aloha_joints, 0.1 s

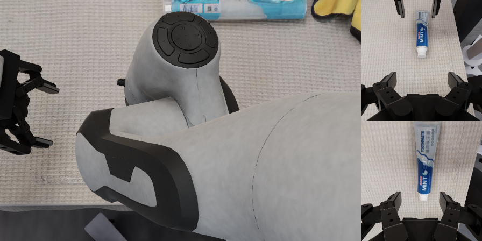R joints 32 -1 15 -154 30 161 64, 311 68 117, 1 24 -97, -100 0 -1, 60. L joints -12 -18 25 -168 -38 139 88, 303 218 126, 0 -53 -85, -100 1 0, 85. Camera 108 -12 851, 26 1 -96, 4 -100 0
[-0.218, -0.316, 0.434, -2.939, -0.655, 2.421, 1.529, 1.00, 0.551, -0.014, 0.254, -2.693, 0.516, 2.817, 1.110, 0.71]

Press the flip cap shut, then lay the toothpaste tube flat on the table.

[-0.218, -0.316, 0.434, -2.939, -0.655, 2.421, 1.529, 1.00, 0.553, -0.053, 0.250, -2.726, 0.463, 2.791, 1.168, 0.70]
